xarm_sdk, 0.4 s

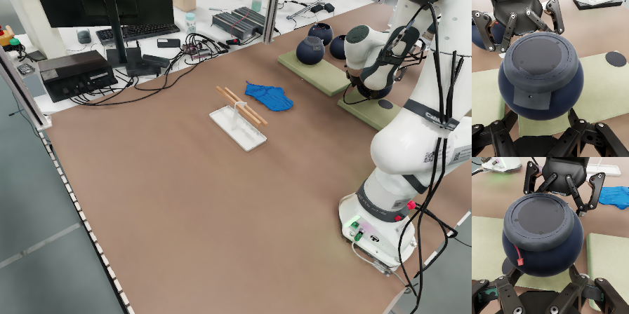R 343 -39 93, -10 58 -81, 98 18 0, 88. L 342 69 93, -10 -58 -81, -99 17 0, 88. Camera -35 1135 764, 46 -46 -76, -63 -77 9
right.set_servo_cartesian([343.3, -38.6, 93.1, 179.7, -36.0, 100.6])
right.set_gripper_position(850)
left.set_servo_cartesian([342.3, 68.6, 92.5, -179.7, -35.7, -99.9])
left.set_gripper_position(850)

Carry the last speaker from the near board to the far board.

right.set_servo_cartesian([428.4, -39.7, 91.2, 179.8, -36.0, 100.7])
right.set_gripper_position(847)
left.set_servo_cartesian([426.8, 57.2, 90.2, -180.2, -35.8, -99.8])
